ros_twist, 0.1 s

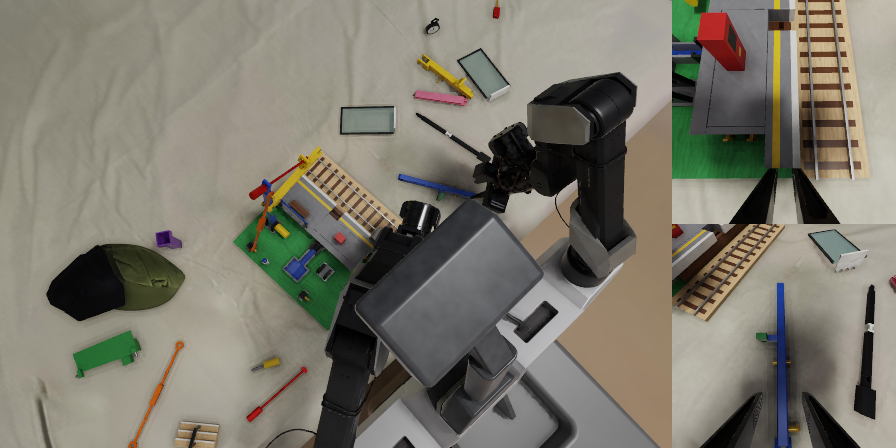R 216 -323 57, 29 17 -94, 53 -85 0, 33. L 239 -77 32, 16 1 -99, 10 -100 1, 13. Camera 207 104 1060, 15 -14 -98, -67 -74 0

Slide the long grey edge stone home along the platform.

right_twist: {linear: {x: 0.000, y: 0.000, z: 0.000}, angular: {x: 0.00, y: 0.00, z: 0.00}}
right_gripper: {position: 0.033}
left_twist: {linear: {x: 0.040, y: 0.000, z: 0.001}, angular: {x: 0.00, y: 0.00, z: -0.02}}
left_gripper: {position: 0.012}
